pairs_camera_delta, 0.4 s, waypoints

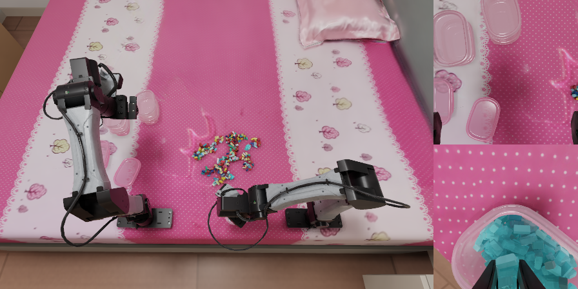R 70 239 889, -18 32 93, 65 -67 36, 17. L -305 -107 788, 3 -1 100, 100 0 -3, 98. Camera 966, -1 -46 -89

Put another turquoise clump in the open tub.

R: position x=-1 y=-1 z=+4 rotation rx=+1.4 ry=+0.8 rz=+0.0 grip=-17 | L: position x=+0 y=+0 z=+0
